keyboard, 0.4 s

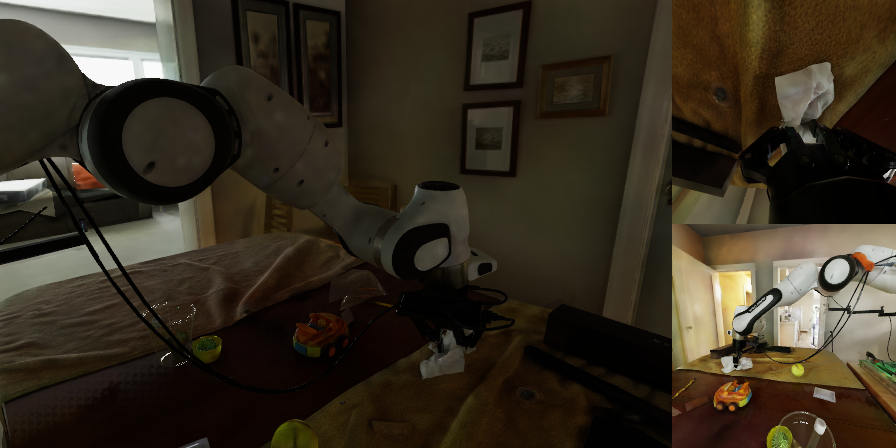R 224 447 669, 17 98 12, -89 10 46, 32. Camera 480, 0 27 96, 100 -1 0

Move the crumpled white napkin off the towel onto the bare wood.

> x32
